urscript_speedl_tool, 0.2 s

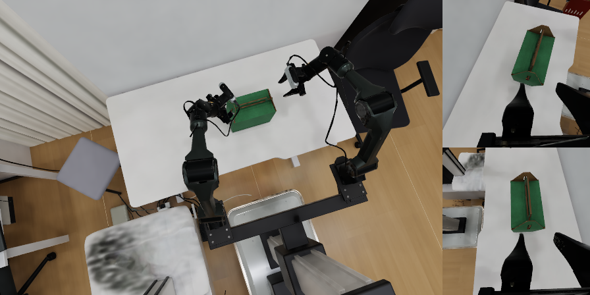R 277 986 472, -55 82 -17, -29 1 96, 59. L 28 983 378, 46 82 35, 60 1 -80, 59. Camera 1255, 0 98 21, 100 0 0

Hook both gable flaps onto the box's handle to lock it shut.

halt
